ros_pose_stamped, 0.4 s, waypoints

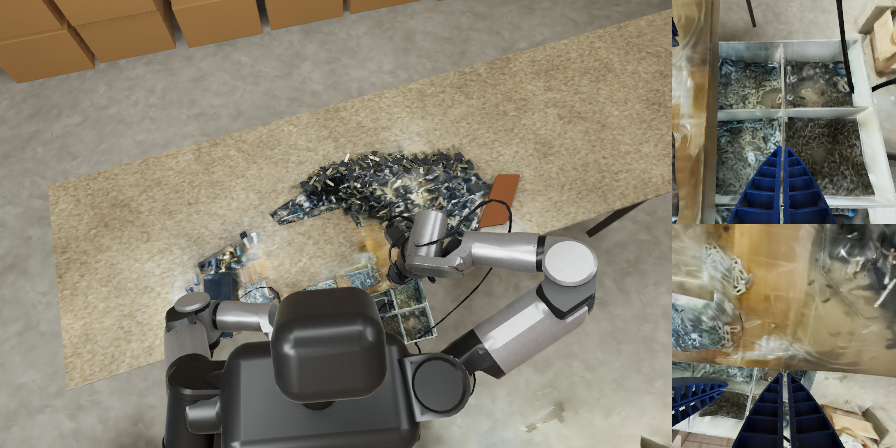R 267 -229 41, 7 2 -100, 38 -92 0, 4. L 187 -158 -30, 10 -67 -73, -99 -14 0, 2. Camera -19 -43 1171, 37 -2 -93, -9 -100 -2
right_pose: {position: {x: 0.2670, y: -0.2290, z: 0.0405}, orientation: {x: -0.980, y: -0.194, z: -0.036, w: 0.005}}
right_gripper: {position: 0.0038}
left_pose: {position: {x: 0.1874, y: -0.1576, z: -0.0302}, orientation: {x: 0.703, y: -0.611, z: 0.276, w: 0.238}}
left_gripper: {position: 0.0024}

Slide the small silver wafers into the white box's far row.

right_pose: {position: {x: 0.2852, y: -0.2852, z: 0.0721}, orientation: {x: -0.977, y: -0.192, z: -0.096, w: 0.018}}
right_gripper: {position: 0.0027}
left_pose: {position: {x: 0.1249, y: -0.1811, z: -0.0344}, orientation: {x: 0.546, y: -0.755, z: 0.214, w: 0.295}}
left_gripper: {position: 0.0000}
